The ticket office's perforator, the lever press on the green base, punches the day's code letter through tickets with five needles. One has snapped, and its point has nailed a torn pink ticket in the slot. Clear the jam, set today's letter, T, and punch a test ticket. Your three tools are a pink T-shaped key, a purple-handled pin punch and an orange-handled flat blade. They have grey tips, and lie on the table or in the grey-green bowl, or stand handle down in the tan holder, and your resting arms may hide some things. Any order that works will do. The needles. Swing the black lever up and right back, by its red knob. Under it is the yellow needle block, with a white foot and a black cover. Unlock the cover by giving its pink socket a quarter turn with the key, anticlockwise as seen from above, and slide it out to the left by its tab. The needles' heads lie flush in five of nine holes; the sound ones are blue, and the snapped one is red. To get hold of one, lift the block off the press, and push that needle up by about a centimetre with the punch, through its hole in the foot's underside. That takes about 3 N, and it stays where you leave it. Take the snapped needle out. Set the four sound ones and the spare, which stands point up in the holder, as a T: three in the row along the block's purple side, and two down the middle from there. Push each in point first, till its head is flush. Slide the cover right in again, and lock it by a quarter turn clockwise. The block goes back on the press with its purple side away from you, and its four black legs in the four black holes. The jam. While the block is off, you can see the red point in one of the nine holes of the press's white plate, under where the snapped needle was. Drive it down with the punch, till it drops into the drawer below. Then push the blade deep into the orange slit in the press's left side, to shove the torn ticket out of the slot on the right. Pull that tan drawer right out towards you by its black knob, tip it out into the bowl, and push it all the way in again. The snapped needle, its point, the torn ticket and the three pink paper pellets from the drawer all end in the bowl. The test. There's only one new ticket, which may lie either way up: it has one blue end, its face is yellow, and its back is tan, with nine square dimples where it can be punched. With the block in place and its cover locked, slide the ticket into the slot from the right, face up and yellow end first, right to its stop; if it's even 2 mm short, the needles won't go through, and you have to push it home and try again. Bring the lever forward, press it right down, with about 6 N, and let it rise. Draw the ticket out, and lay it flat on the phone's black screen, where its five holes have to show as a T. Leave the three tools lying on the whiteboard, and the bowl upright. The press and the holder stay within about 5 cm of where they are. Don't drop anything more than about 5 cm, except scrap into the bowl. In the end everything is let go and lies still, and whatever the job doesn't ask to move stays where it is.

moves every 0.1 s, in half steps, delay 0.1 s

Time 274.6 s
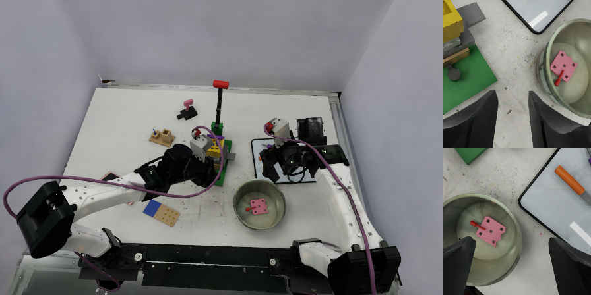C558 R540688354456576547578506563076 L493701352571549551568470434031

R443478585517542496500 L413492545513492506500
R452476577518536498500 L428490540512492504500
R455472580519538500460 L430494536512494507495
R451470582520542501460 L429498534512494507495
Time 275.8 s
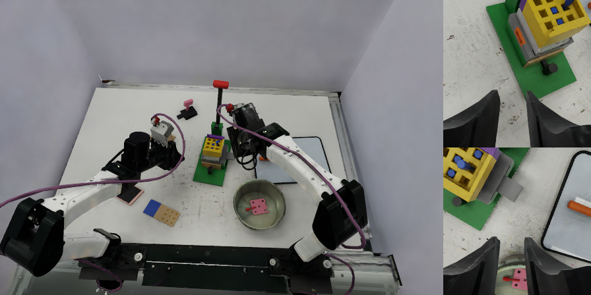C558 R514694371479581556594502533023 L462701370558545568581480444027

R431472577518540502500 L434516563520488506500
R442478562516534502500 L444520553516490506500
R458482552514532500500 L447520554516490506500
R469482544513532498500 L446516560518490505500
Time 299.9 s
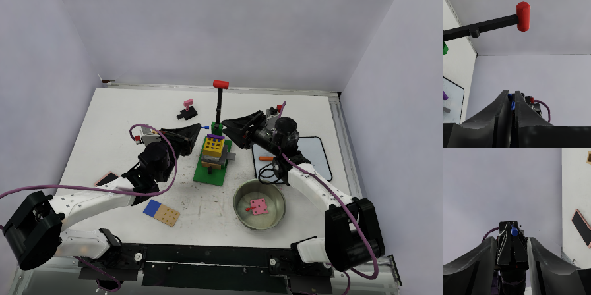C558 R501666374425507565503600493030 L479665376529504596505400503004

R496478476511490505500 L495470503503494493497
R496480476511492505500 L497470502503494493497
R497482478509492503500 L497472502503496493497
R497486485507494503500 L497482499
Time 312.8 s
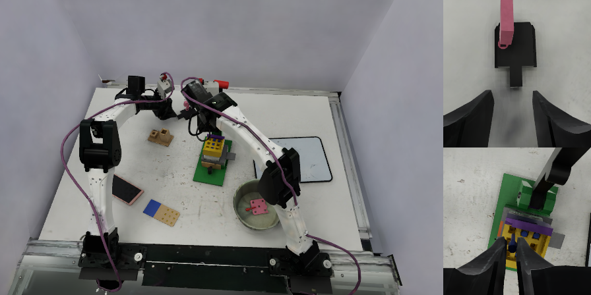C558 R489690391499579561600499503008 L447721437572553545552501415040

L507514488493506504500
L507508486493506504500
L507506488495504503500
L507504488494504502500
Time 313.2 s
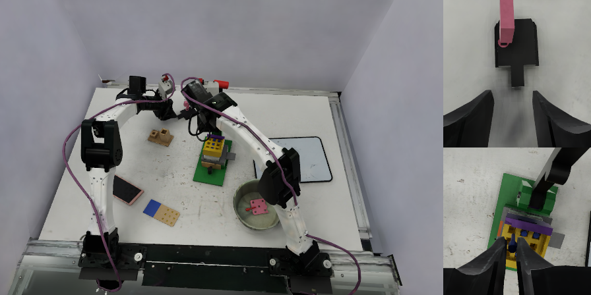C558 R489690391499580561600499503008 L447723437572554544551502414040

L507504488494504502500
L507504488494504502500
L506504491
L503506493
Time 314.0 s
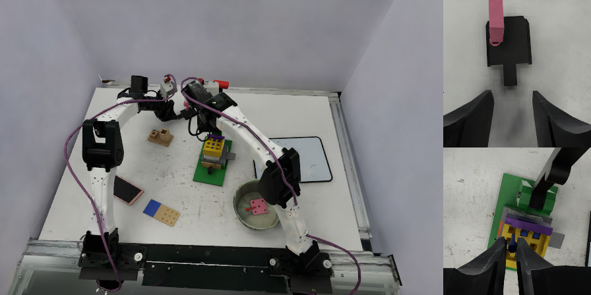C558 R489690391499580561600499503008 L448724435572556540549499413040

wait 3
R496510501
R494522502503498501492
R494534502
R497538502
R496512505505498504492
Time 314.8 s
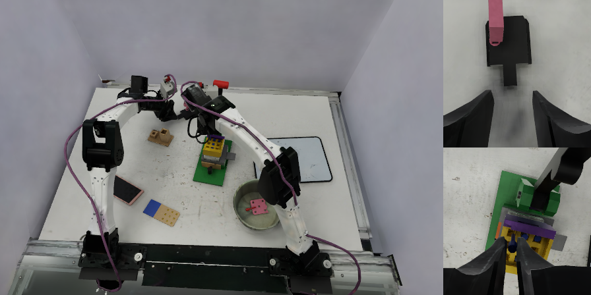C558 R489696391500581559600498504008 L448724435572556540549499413040

R496498505508498504492
R498496501506498506492
R498498501506498506492
R500498500505498504492
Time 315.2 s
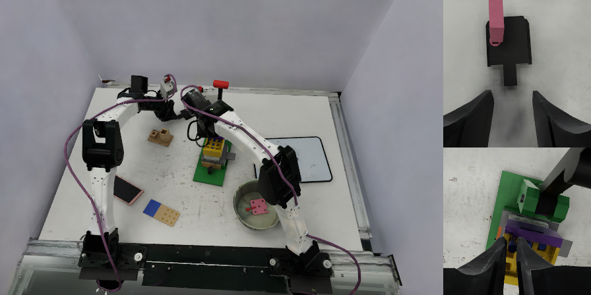C558 R488699391499580560600498503008 L448724435572556541549499413040

R498502501505498504492
R497506499
hold
R497494499
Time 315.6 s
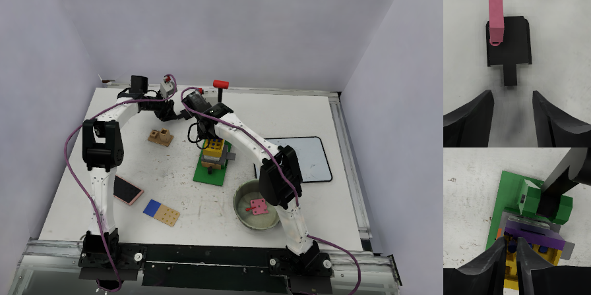C558 R488701391499580560600499503008 L448724435572556541549500413040

R497494499
R498494501
R500494500
R498494501
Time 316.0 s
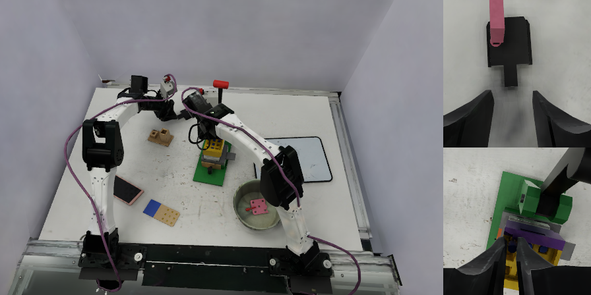C558 R488701391498579561600499503008 L448723436572556541549500413040

R497494499
R497494499
R498494501
R498494501
R498494501
R497496499
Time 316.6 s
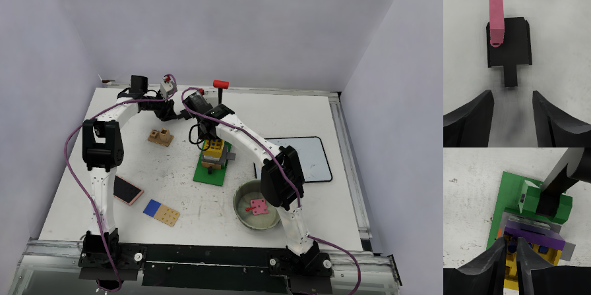C558 R488701391498579561600499504008 L449723436572556541549500413040

R498496501
R498502501
R499510503
R499510503
R498508501
R498508501
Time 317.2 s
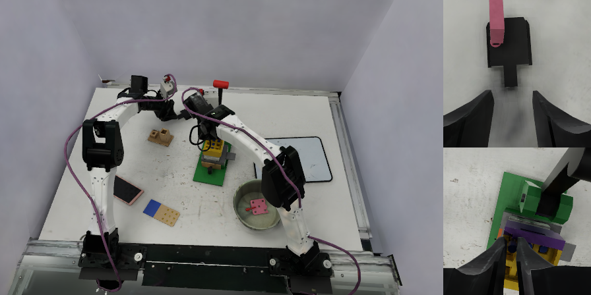C558 R488701391497579562600500504008 L449723436572556541549500413040

R498508501
R498508501500500500514
R498508501500500500506
R498508501
R504510499
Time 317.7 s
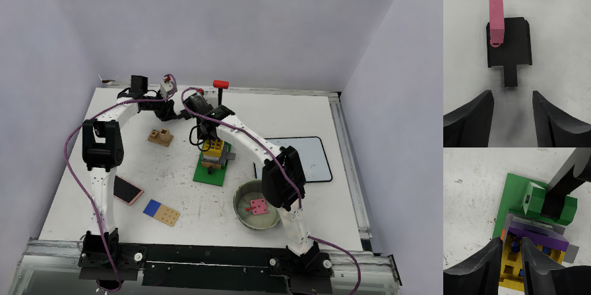C558 R487701392495578562600502505014 L449723436572556541549500413040

R506510498
R506510498
R506510498
R506498498
R506488498
R506478498
R506468498
R503468501
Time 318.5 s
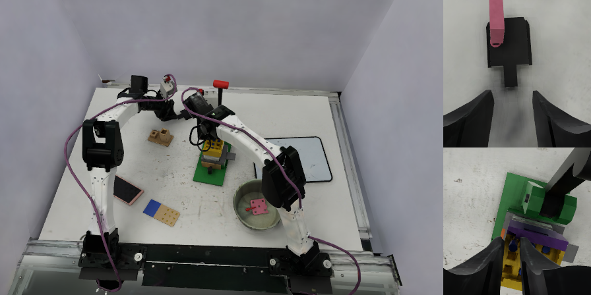C558 R488700391496578562600501505014 L449723436572556541549500413040

R502476503
R504488499502508496500
R503494498506514494500
R503492498514524496500
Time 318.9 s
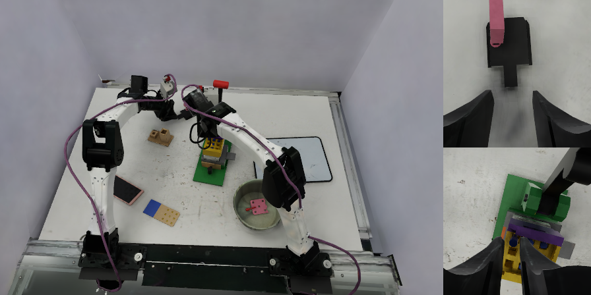C558 R488697392497578563600501504014 L449723436572556541549500413040

R501494494521532496500
R497494492525536498500
R499488491529540497500
R503476501527532501500
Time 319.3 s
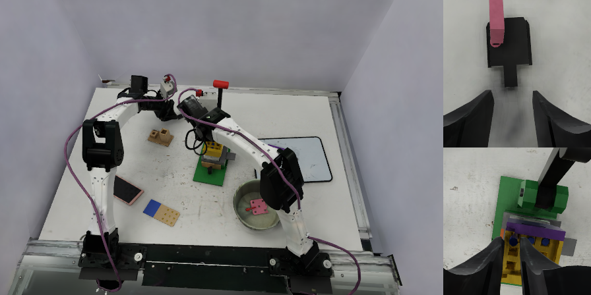C558 R487700389507573568600497492014 L449723436572556541549500413040

R504470507521524503500
R505474508515516505486
R504472507511512505486
R502474503509508503491
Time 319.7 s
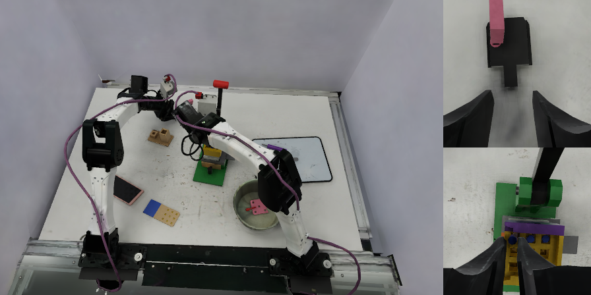C558 R487699390513569571599497485009 L449723436572556541549500413040

R502474503509508503492
R501476504509506503492
R501476504507504503492
R501478504507502503492
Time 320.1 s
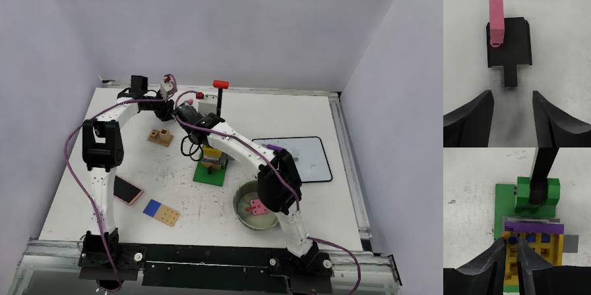C558 R487699389514568572598498483009 L449723436572556541549500413040

R501480504505502504492
R499484506
R500490507
R499500506
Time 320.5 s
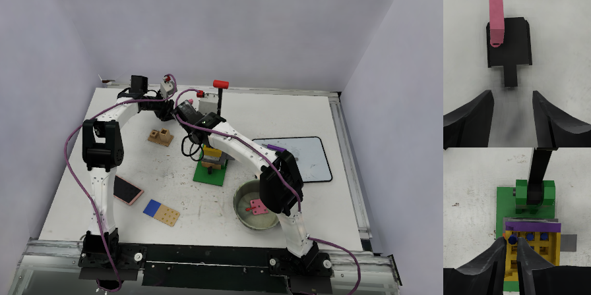C558 R488696389514566574598500481009 L449723436572556541549500413040

R498504504
R498504504
R497504502
R497506502
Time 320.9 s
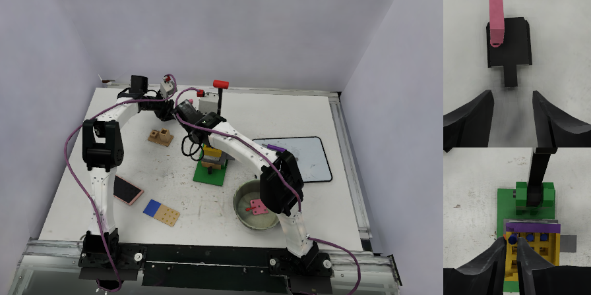C558 R487695390514566574598500481009 L449723436572556541549500413040

R497508499
R497508499
R497508499
R498508501
R498508501
R499506498
R502506496
R505504497
R508504495
R508506495
R507508493
R507516493
R507522493
R506522494
R507524496
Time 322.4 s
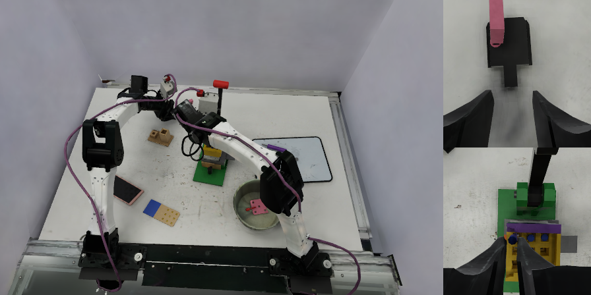C558 R487696390514566574598500481009 L449723436572556541549500413040

R507528496
R507530496
R507528496
R507526496
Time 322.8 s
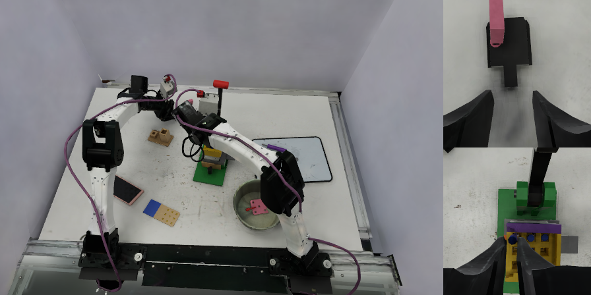C558 R487696390514565574598501482009 L449723436572556541549500413040

R507524496
R507524496
R507522496
R505516497
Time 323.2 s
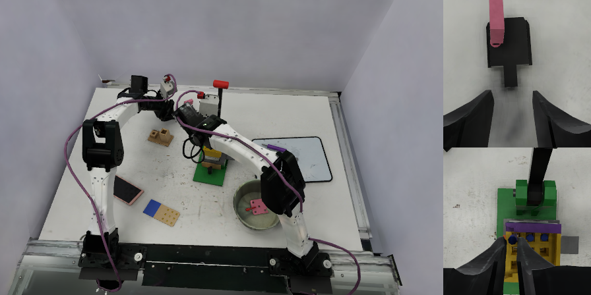C558 R488698389513565575598501482009 L449723436572556541549500413040

R505512497
R505510497
R505508497
R505508497
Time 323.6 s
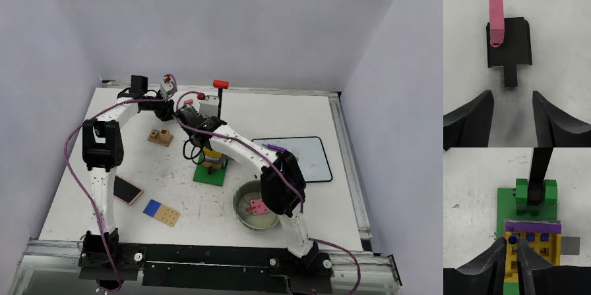C558 R488698389513565575598501482009 L449723436572556541549500413040

R505506497
R503504498
hold
hold
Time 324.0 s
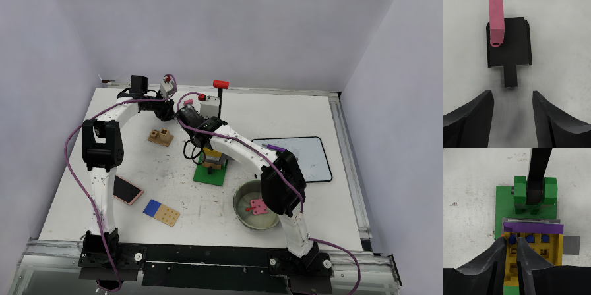C558 R488699389513566574598501482009 L449723436572556541549500413040

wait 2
R502504499
R502510499
R502512499
R503518498
R503524498
R503524498
R502516499
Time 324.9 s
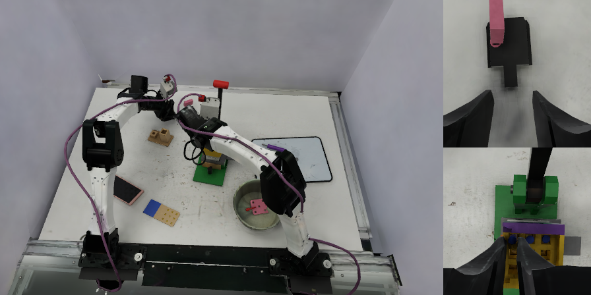C558 R488701389513566574598501482009 L449723436572556541549500413040

R502512499
R503510498
R503510498
R503510498
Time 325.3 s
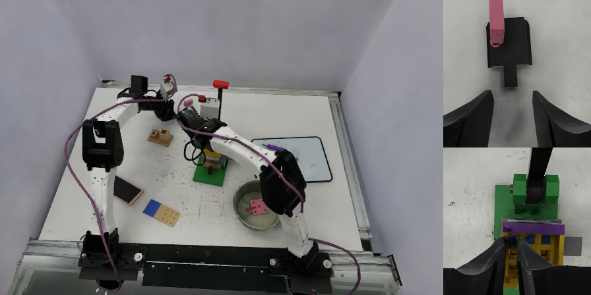C558 R488702389513566574598501482009 L449723436572556541549500413040

R502510499
R502506499
R502504499
R502504499
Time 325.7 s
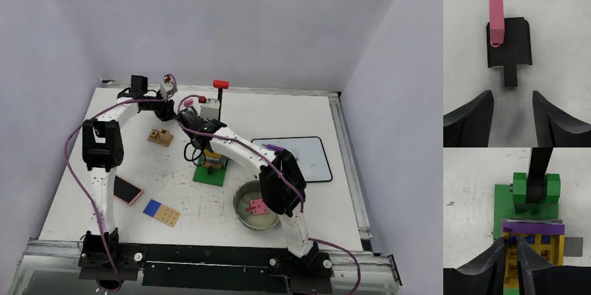C558 R488703389513566574598501482009 L449723436572556541549500413040

R502502499
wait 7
R501502497499500498514
R502502499499500498510
R502502499499500498508
R502504496
R501504497
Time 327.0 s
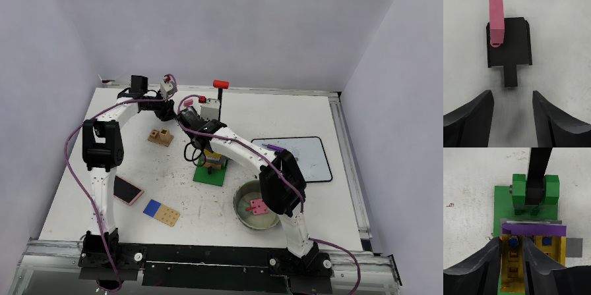C558 R488702390513566574598501482018 L449723436572556541549500413040

R499504496
R499492496
R501482497
R501472497
R499460498
R494464502
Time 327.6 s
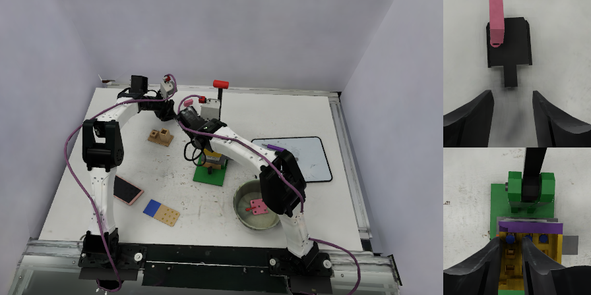C558 R490702388515567573598497482018 L449723436572556541549500413040

R490466507505500504500
R494470509506500506494
R498472511506500506494
R504474509506500506495
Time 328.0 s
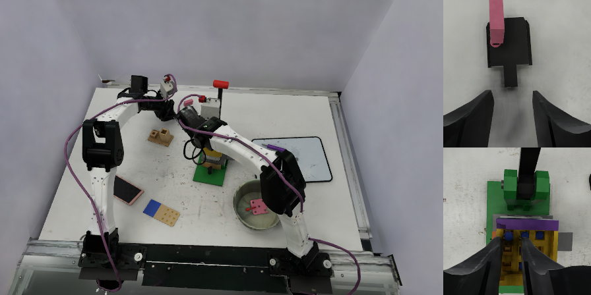C558 R490701388515568572598497482013 L449723436572556541549500413040

R509474511506502506500
R509474511506502506500
R509474511506502506500
R509476511506502506500
R511476510506502506500
R510474508506500506500
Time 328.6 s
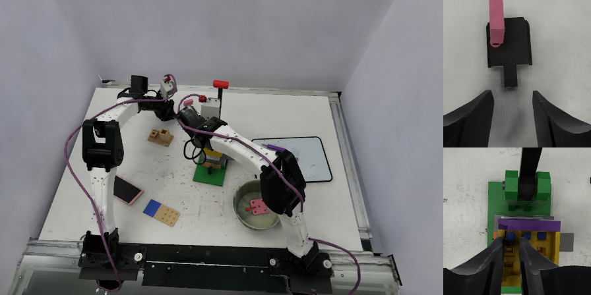C558 R490701388515568572598498482012 L449723436572556541549500413040

R509476506505500504500
R504478507
R497484507
R489490502
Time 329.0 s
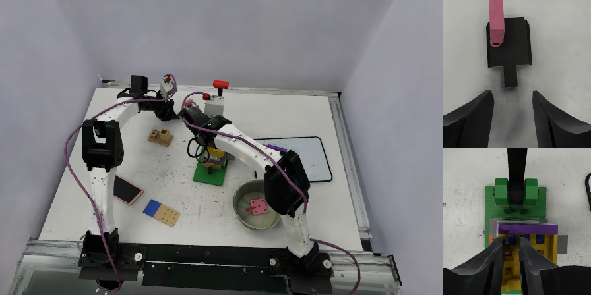C558 R493699389515567572598499481012 L449723436572556541549500413040

R489492502
R489492502
R489492502
R491492501
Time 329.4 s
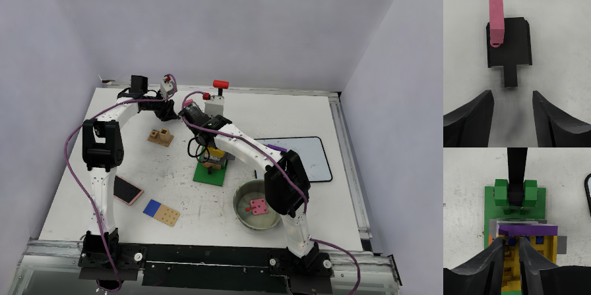C558 R492699389515567573598499481012 L449723436572556541549500413040

R491494501
R493494500
R493494500
R496494501
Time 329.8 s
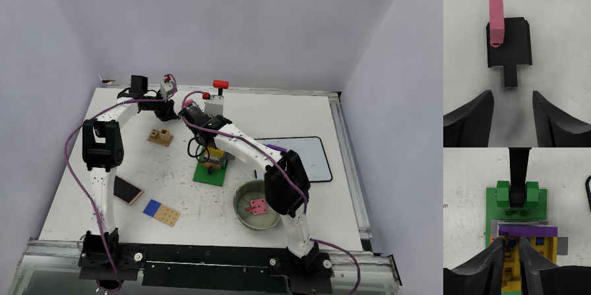C558 R492699390514567573598499481012 L449723436572556541549500413040

R498496501
R498494501
R498496501
R498496501
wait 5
R497500499500502500505
R497500499500502500505
R497500499500500500509
